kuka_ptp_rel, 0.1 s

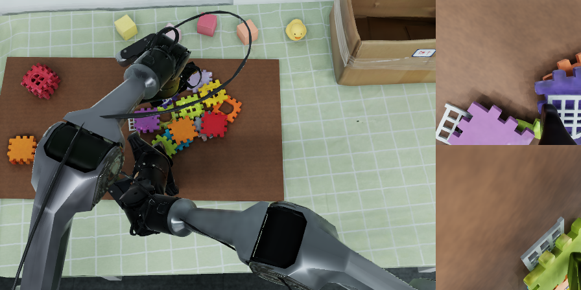R joints 70 145 -104 -61 52 -12, 334 138 32, 72 -1 -69, 61 49 63, 0. L joints -24 135 -103 12 56 -64, 453 129 34, 16 12 -98, 54 -84 -2, 29. Camera -3 24 971, 34 -1 -94, -2 -100 0

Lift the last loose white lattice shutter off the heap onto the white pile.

R: PTP_REL {A1 0.02, A2 0.02, A3 -0.15, A4 0.09, A5 0.08, A6 -0.13}
L: PTP_REL {A1 0.03, A2 0.15, A3 -0.36, A4 -0.13, A5 0.30, A6 0.20}
L: GRIP(18.5)
